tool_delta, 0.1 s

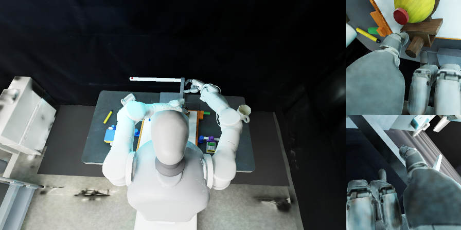R 101 1128 828, -70 70 8, -12 0 -99, 45, tips -51 -70 201, -47 -126 201, -24 -78 97, -3 -79 92, 16 -86 81. L 100 1205 697, 40 92 -2, -27 13 95, 36, tips -47 76 195, -45 121 195, -24 80 99, -4 81 93, 14 86 82. Camera 1281, 1 88 47, 100 -1 0

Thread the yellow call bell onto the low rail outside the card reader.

R516521495503508508502t500499500i500500500 L495499473500501501503t500501500
